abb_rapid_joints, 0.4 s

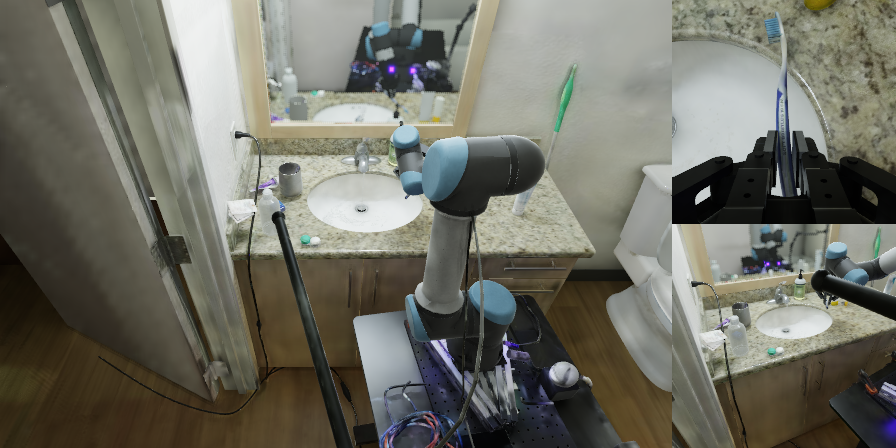R joints -183 -83 121 -147 -105 42, 533 41 95, 30 -28 -91, -74 -67 -4, 11. Camera -574 487 1015, 72 -12 -69, -16 -99 1
MoveAbsJ [-183.0,-83.4,121.5,-147.2,-105.1,42.5], vmax, fine, tool0;
g_MoveTo 10.5;

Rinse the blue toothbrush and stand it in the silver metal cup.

MoveAbsJ [-171.0,-62.9,98.1,-134.1,-100.9,53.8], vmax, fine, tool0;
g_MoveTo 0.2;
